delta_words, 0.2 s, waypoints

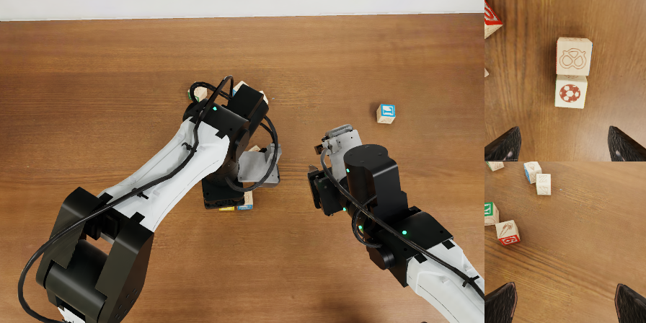R 173 733 306, -18 66 73, 94 -11 33, 66. L -14 804 288, 1 100 1, 13 1 -99, 66. Camera 888, 3 92 39, 100 -3 0

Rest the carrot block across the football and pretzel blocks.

R left 22 down 2 away 18 tipnear 5 ccw 3 tipright 2 close 1 L left 33 up 26 near 2 tipaway 2 ccw 8 tipright 1 open 1
